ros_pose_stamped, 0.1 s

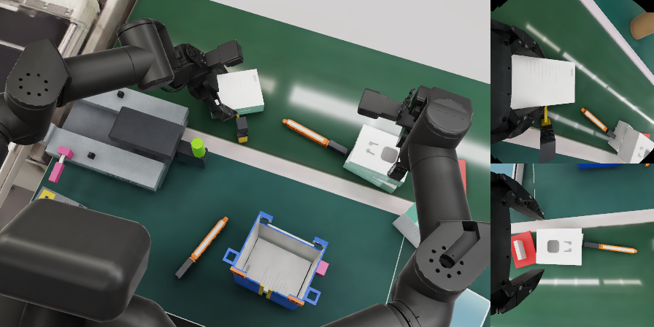R 559 -394 97, 0 0 -100, 100 -6 0, 108. L 605 15 7, 25 -43 -87, -87 -50 0, 98. Camera 51 -217 1200, 32 11 -94, 34 -94 0
right_pose: {position: {x: 0.5588, y: -0.3941, z: 0.0966}, orientation: {x: 0.728, y: 0.685, z: 0.000, w: 0.001}}
right_gripper: {position: 0.1080}
left_pose: {position: {x: 0.6047, y: 0.0154, z: 0.0073}, orientation: {x: 0.837, y: -0.483, z: 0.221, w: 0.128}}
left_gripper: {position: 0.0976}

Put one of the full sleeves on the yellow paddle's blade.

right_pose: {position: {x: 0.5577, y: -0.3931, z: 0.0820}, orientation: {x: 0.729, y: 0.685, z: -0.001, w: 0.000}}
left_pose: {position: {x: 0.6050, y: 0.0153, z: 0.0080}, orientation: {x: 0.836, y: -0.484, z: 0.225, w: 0.126}}
left_gripper: {position: 0.1080}
